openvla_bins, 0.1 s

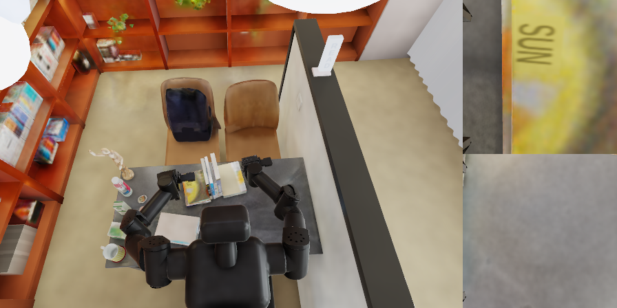R 107 137 1566, 0 46 89, 26 86 -44, 106. L -319 223 1526, 4 50 86, 22 84 -50, 106. Camera 1480, -2 -49 -87

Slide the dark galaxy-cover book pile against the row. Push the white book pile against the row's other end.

128 130 129 128 128 128 255 129 130 129 127 128 128 255
